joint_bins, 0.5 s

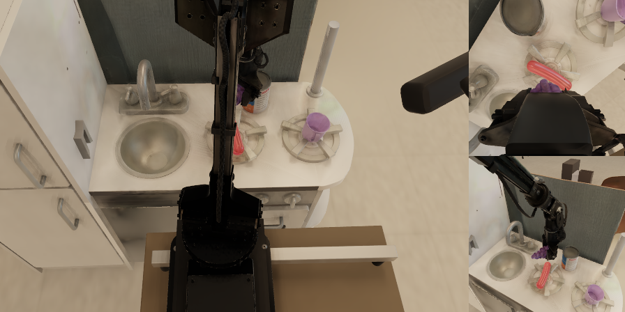R joints -9 20 24 6 48 33, 307 -37 150, -1 5 -100, -72 -69 -2, 39. Camera -200 1 718, 54 -4 -84, -3 -100 3

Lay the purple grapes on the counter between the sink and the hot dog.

161 119 171 127 92 146 0
